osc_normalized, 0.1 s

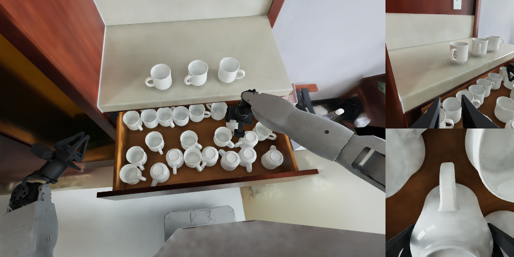R 540 -198 83, 8 -1 -100, 27 96 1, 73. L 424 378 323, 78 -62 1, -62 -78 1, 22. Base. Head -6 66. Camera 166 53 897, 40 -4 -91, -10 -99 0

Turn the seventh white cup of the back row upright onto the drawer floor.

[-0.026, -0.010, 0.103, -0.005, -0.090, -0.005, 0.27, 0.000, 0.000, 0.000, 0.000, 0.000, 0.000, 0.47, 0.000, 0.000, 0.000, 0.000, 0.000]
